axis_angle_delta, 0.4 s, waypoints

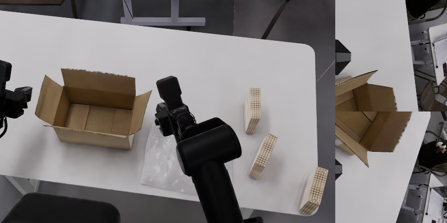R 526 -49 153, 61 43 -67, 58 -82 0, 0. L 504 329 154, 74 -11 -67, -14 -99 0, 0. Camera -26 -171 1201, 46 9 -88, 19 -98 0

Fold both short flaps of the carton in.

right position: -0.5 0.9 -0.2; rotation: 0.23 -0.89 0.40 0.3
left position: 0.1 -0.8 -0.3; rotation: -0.53 -0.15 -0.83 0.4
